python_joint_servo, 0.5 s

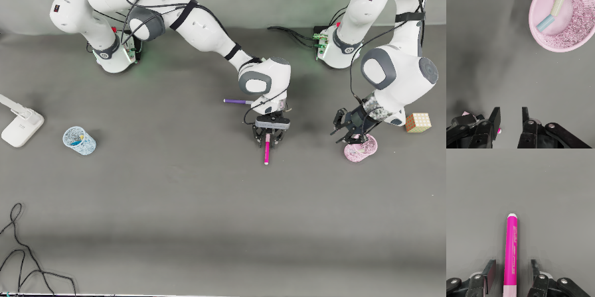R joints 73 70 -15 -56 -27 131 94, 436 174 13, 56 -7 -82, -11 -99 1, 45. L joints 61 -13 -70 -145 -49 141 -91, 464 404 164, 10 -31 -94, 87 49 -7, 29. Camera 832 34 1057, -34 -4 -94, -1 100 -4
right.servo_j([1.277, 1.223, -0.265, -0.981, -0.463, 2.283, 1.634])
right.gripper.move(0.045)
left.servo_j([1.067, -0.224, -1.225, -2.539, -0.855, 2.454, -1.587])
left.gripper.move(0.029)

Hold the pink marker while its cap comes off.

right.servo_j([1.280, 1.223, -0.269, -0.975, -0.466, 2.286, 1.638])
left.gripper.move(0.028)
